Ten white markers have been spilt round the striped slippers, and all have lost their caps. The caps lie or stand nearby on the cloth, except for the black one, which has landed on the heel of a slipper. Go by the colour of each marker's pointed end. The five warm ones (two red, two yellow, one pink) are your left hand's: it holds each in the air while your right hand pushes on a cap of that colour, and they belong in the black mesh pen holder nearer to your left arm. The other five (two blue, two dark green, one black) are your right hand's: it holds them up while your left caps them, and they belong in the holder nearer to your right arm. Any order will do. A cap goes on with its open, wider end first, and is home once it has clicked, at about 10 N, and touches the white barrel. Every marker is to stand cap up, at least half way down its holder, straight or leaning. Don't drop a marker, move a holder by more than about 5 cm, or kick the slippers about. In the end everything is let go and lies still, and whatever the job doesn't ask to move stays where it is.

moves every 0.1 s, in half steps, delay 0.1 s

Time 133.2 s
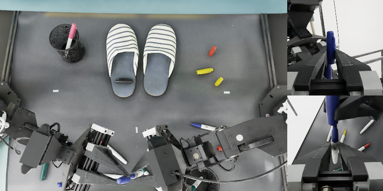C573 R495642249423557473468501595010 L493625248586468461463510408011

R495484499 L510548506501500509490
R494480501 L511550507502498511490
R493476500 L512554509503498512490
R491472501497500506491 L511558507503498512490
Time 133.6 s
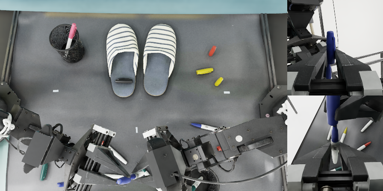C573 R496643249424559473468501595010 L493626248585465461462510408011

R489470502497500506491 L511554507504498514490
R488468500498502508491 L511550507504498514490
R494478501499502505491 L504530502503498510490
R497482502 L501522502502500508490
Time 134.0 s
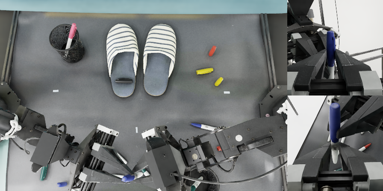C573 R495642249423558473468501595010 L495631249587468462463509408011

R497482502 L501520502501500506490
R497482502 L501522502502500508490
R497482502 L500518500501500506490
R497488502 L500516500
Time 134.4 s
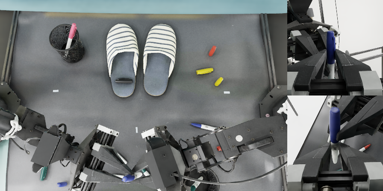C573 R495641248423557473468501595010 L495632249587469462463509408011

R498488501 L502512499
R498490501 L501512502
R500490500 L501514502
R499490503 L501512502
R499490503 L502512499
R499492503 L502512499
R500492500 L501516502
R500494500 L501516502
R498494501 L503514501
L502514499
R500494500 L502514499
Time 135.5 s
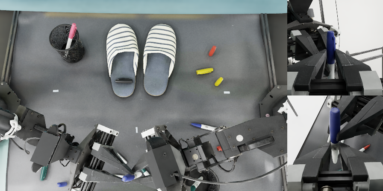C573 R495640249422557473468501595010 L495631249587468462463509408011

L499516498
L499516498
L502516499
L502516499
L502516499
L499496498
L495476499
L495484499
R501512497 L496496498
R502520496 L497504495
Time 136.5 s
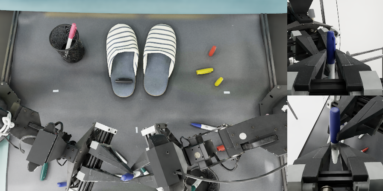C573 R494637249421555473468500595010 L495628249588470462463509407011

R501518497 L497504495
R501518497 L497504495
R501518497 L497504495
R502518499 L498504497
R502518499 L498504497
R502516499 L498504497
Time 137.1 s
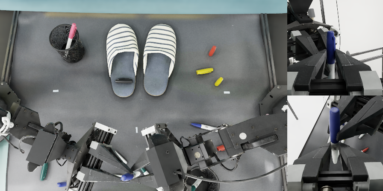C573 R494637249421554473468501595010 L495628249588470462463509407011

R502514499 L498504497
R501514502
R503512501
R503510501
